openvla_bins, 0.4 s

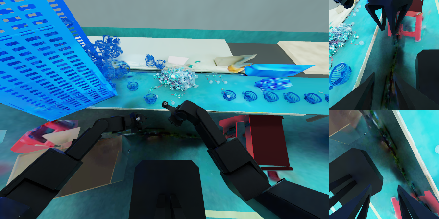R 52 59 608, -26 35 90, 53 -73 43, 46. L -93 68 584, 75 -1 66, 19 96 -20, 34. Base. Camera 632, 0 -50 -87

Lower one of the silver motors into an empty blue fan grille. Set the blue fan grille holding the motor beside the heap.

128 128 128 128 128 128 118 128 128 128 128 128 128 88 144 127 128
